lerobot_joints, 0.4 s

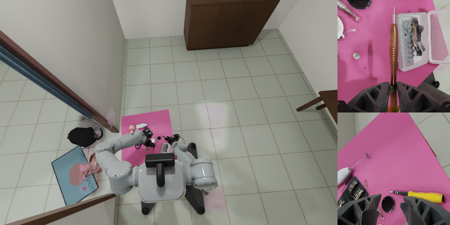R joints -106 -74 60 -92 63 12 -23, 327 -31 137, 61 34 -72, -21 -80 -56, 27. L joints 46 -47 8 -75 -89 40 -8, 251 113 101, -21 -46 -87, -37 -78 50, 6. Camera 2 -47 1475, 40 0 -92, -4 -100 -2
{"right_j1.pos": -106.2, "right_j2.pos": -74.4, "right_j3.pos": 60.0, "right_j4.pos": -92.4, "right_j5.pos": 62.7, "right_j6.pos": 11.7, "right_j7.pos": -22.6, "right_grip.pos": 35, "left_j1.pos": 46.3, "left_j2.pos": -47.4, "left_j3.pos": 7.9, "left_j4.pos": -74.8, "left_j5.pos": -89.3, "left_j6.pos": 40.4, "left_j7.pos": -7.5, "left_grip.pos": 8}

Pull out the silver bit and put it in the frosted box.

{"right_j1.pos": -92.6, "right_j2.pos": -74.0, "right_j3.pos": 48.6, "right_j4.pos": -85.5, "right_j5.pos": 83.9, "right_j6.pos": 15.5, "right_j7.pos": -30.8, "right_grip.pos": 34, "left_j1.pos": 46.3, "left_j2.pos": -47.4, "left_j3.pos": 7.9, "left_j4.pos": -74.8, "left_j5.pos": -89.3, "left_j6.pos": 40.4, "left_j7.pos": -7.5, "left_grip.pos": 0}
